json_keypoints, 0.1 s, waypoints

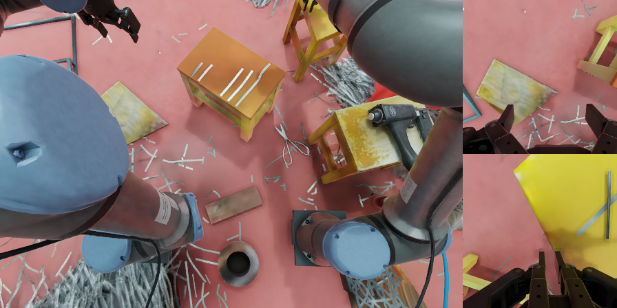R 734 -242 305, 1 -2 -100, -22 -97 1, 15. L 556 325 370, 0 0 -100, -19 -98 0, 87. Camera 80 -9 940, 23 2 -97, 2 -100 -2
{"right": {"points": [733.3, -240.0, 425.2, 738.0, -224.9, 305.0, 730.3, -258.8, 305.4]}, "left": {"points": [556.2, 325.3, 490.5, 546.1, 272.3, 370.6, 566.2, 377.9, 370.4]}}

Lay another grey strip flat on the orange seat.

{"right": {"points": [746.9, -327.1, 421.9, 749.5, -310.0, 301.9, 744.2, -344.5, 301.9]}, "left": {"points": [556.4, 325.5, 490.2, 546.2, 272.3, 370.4, 566.0, 378.1, 370.0]}}
